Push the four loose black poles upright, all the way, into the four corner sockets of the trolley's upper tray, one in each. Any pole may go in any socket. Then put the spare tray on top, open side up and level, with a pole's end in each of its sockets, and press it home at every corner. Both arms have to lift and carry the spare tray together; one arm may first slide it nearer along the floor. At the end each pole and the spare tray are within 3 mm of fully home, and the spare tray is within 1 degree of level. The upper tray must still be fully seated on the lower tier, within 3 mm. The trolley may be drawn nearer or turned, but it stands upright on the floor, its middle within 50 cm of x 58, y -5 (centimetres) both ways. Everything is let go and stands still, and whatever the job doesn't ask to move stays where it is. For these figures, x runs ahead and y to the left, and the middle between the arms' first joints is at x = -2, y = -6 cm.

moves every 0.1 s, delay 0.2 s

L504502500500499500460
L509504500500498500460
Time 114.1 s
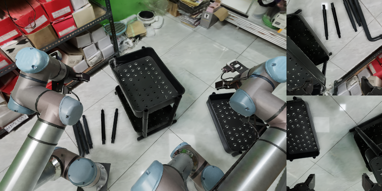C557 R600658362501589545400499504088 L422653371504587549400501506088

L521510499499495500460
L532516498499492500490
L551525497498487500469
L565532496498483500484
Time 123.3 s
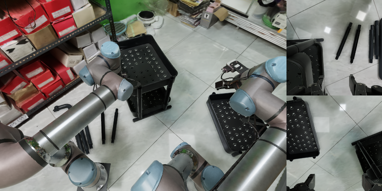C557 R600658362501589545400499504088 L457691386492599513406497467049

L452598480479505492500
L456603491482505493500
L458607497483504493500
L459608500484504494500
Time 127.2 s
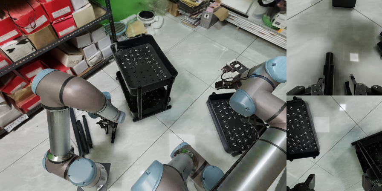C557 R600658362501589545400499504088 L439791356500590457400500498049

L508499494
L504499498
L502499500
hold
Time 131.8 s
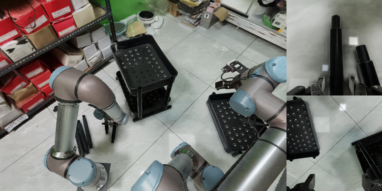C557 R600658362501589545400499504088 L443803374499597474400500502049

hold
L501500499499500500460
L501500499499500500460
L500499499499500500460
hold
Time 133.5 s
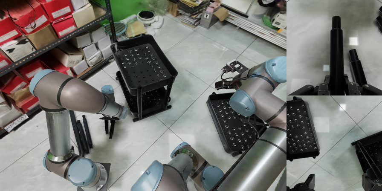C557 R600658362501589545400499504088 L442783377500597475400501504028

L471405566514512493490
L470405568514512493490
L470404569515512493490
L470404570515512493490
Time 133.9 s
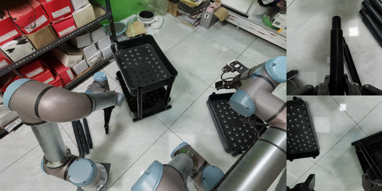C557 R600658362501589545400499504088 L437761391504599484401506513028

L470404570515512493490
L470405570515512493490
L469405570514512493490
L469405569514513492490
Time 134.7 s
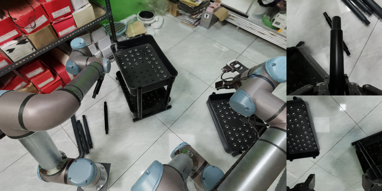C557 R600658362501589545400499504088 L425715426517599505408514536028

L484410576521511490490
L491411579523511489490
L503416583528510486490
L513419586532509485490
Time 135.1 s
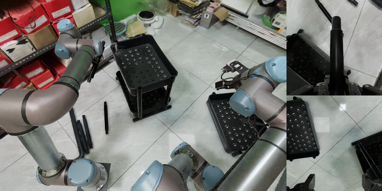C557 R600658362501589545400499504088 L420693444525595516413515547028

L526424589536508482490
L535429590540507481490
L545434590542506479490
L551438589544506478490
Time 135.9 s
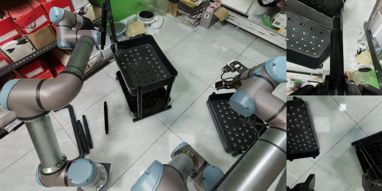C557 R600658362501589545400499504088 L436658486556558559424508564028

L530497541522503488490
L520514526514502492490
L511520514508501495490
L506521507504500498490
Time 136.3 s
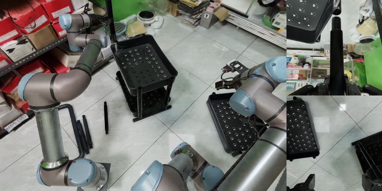C557 R600658362501589545400499504088 L447652500565533569427502568028

L503516503
L501512502
L500507501
L500505501
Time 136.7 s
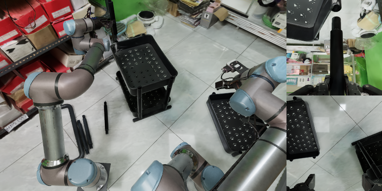C557 R600658362501589545400499504088 L449656502566527570427500568028

L500503501
L500503500
L500502500
hold
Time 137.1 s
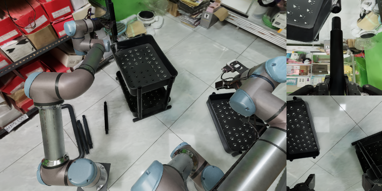C557 R600658362501589545400499504088 L449657503566527570427500568028

hold
hold
hold
hold
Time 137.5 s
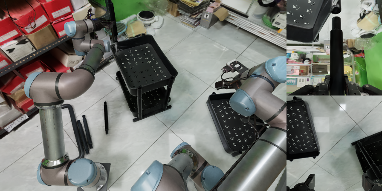C557 R600658362501589545400499504088 L449657503566527570427500568028

L500502499
L500506497
L500508496
L499510495
L499510496
L499510497
L500508499
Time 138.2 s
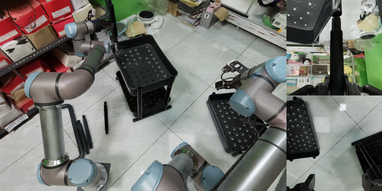C557 R600658362501589545400499504088 L449660502566527570427501568028

L501507500
L502507502
L503507503
L502507503
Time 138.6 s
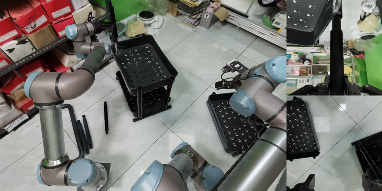C557 R600658362501589545400499504088 L449662502566527570427500568028

L501507502
L500509501
L500511500
L500513499
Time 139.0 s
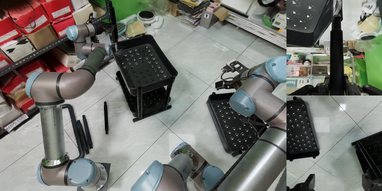C557 R600658362501589545400499504088 L450664502566527570427500568028

L500515499
L500512499
L500513500
L500513500
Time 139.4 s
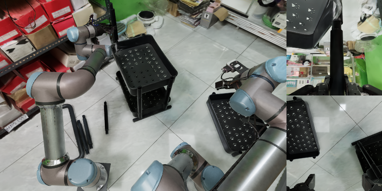C557 R600658362501589545400499504088 L450667502566527570427500568028

L500511500
L500510500
L500511500
L500510500
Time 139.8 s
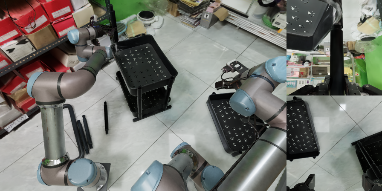C557 R600658362501589545400499504088 L450669502566527571427500568028

L500508500
L500506500
L500503500
L500503500
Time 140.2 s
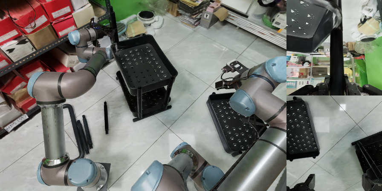C557 R600658362501589545400499504088 L450671502566527570427500568028

L500503500
L500503500
L500503500
L500503500
L500503500
L500503500500500500521
L500503500500500500521
L500503500500500500521
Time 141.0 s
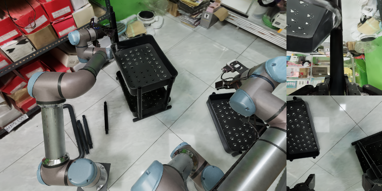C557 R600658362501589545400499504088 L450671502566527571427500568028

L500502500499500500521
L496500495500501500517
L493496491
L481492478
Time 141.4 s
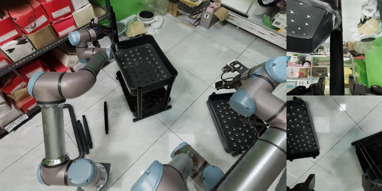C557 R600658362501589545400499504088 L450672502566527571427500568048

L470485466
L460493447497498501500
L452503432493497503500
L457531424486494506500
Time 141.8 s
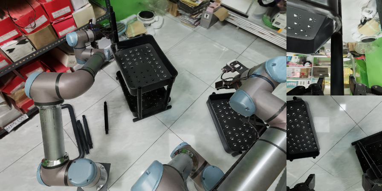C557 R600658362501589545400499504088 L446672498566527570427500569049

L463555421480493508500
L471575422475491510500
L476587423472490511500
L479594423470489511500
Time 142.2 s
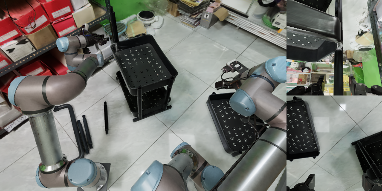C557 R600658362501589545400499504088 L435678482562537569425504565049

L482597422468488511500
L486597421465487511500
L487597420463486512500
L490597419460484512500
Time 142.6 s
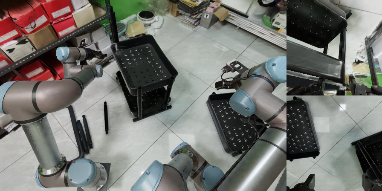C557 R600658362501589545400499504088 L430697466553556564419510558049

L492596418457483512500
L494595416455481512500
L495594415453479512500
L497593414452478512500
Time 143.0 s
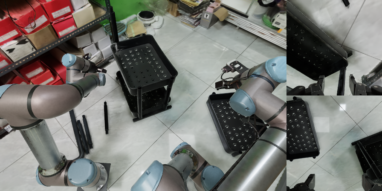C557 R600658362501589545400499504088 L426724445536582545410518540049

L497592414451478512500
L498592414450477512500
L498593414450477512500
L499588417452478512500
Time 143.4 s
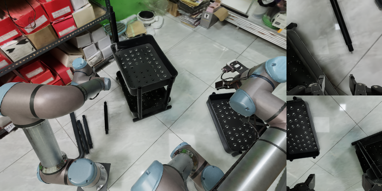C557 R600658362501589545400499504088 L425744428523596518404519519049

L499583422454479511500
L501576432463484509500
L502570442471487507500
L503561455481492505500
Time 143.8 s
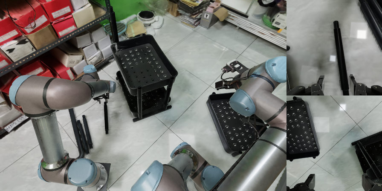C557 R600658362501589545400499504088 L424770405511597477401509491049

L503553466489495503500
L503541475494497502500
L503531483497499501500
L502520490
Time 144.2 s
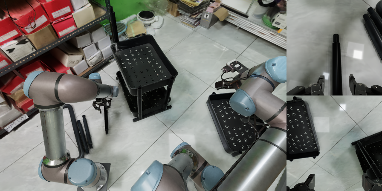C557 R600658362501589545400499504088 L424785393508591460402501482049

L502511494
L501506497
L501503499
hold
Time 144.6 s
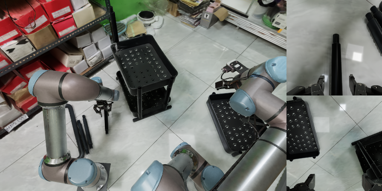C557 R600658362501589545400499504088 L424791390508591458402500482049

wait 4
L500503498
L500508496
L500513494
L501516492
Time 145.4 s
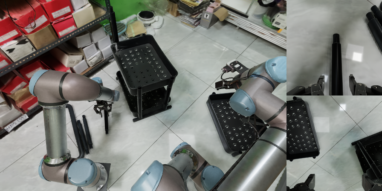C557 R600658362501589545400499504088 L424792390508591458402500482049

L501519491
L502520490
L502520490
L502520490
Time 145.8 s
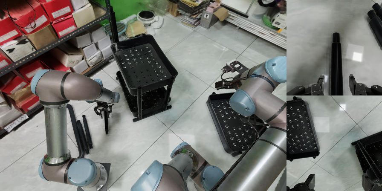C557 R600658362501589545400499504088 L424795388508591458402500482049

L502518491
L501516492
L501511495
L501507497
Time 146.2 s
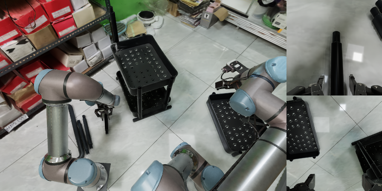C557 R600658362501589545400499504088 L425799386508591458402500482049

L500504498
L500502499
hold
hold
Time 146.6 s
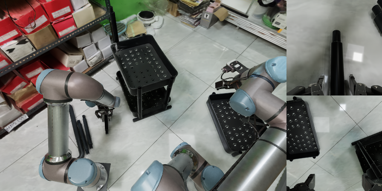C557 R600658362501589545400499504088 L425802385508591458402500482049

hold
hold
L500500500500500500460
L500499500500500500460
L500499500500500500460
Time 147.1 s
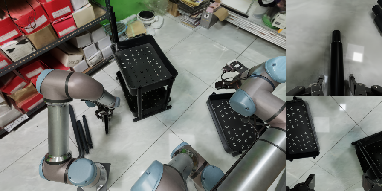C557 R600658362501589545400499504088 L425802385508591458402500482049

hold
L500499500500500500464
L500499500500500500473
L500493500500500500473
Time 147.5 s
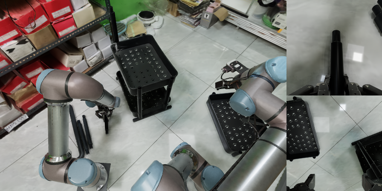C557 R600658362501589545400499504088 L425802385508590458402500482028

L500487500500500500473
L500470501
L500456501
L500434507503501500490
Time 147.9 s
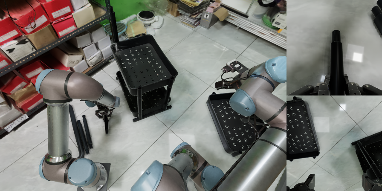C557 R600658362501589545400499504088 L425802384508590458402500482027

L501417513506502500490
L501406528512505499490
L502400540518508499490
L502397550522510499490
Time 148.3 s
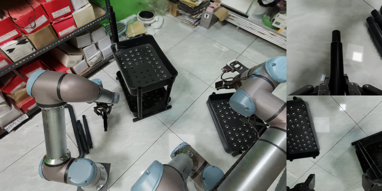C557 R600658362501589545400499504088 L425787386508591460402500482027

L503396558525511499490
L503395561527512499490
L503395563528512499490
L503395564528512499490
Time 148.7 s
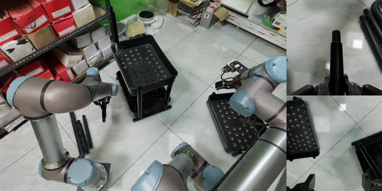C557 R600658362501589545400499504088 L426763397507597475401504490027

L504394565528512500490
L504394565528512500490
L505394565528511500490
L507394565527509500490
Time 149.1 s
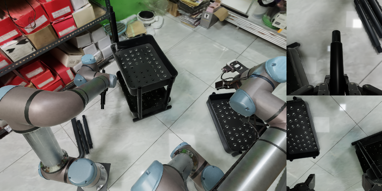C557 R600658362501589545400499504088 L427738412507600497400507501027

L509394565527507500490
L512394565526502501490
L515394565525499501490
L519394565524494501490
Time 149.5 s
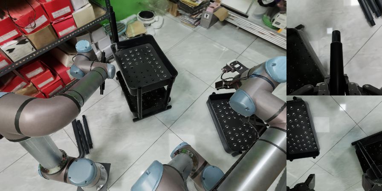C557 R600658362501589545400499504088 L429713428509598518401507511027

L522395564523490501490
L527397565522486501490
L531398565521483501490
L538407570521483501490
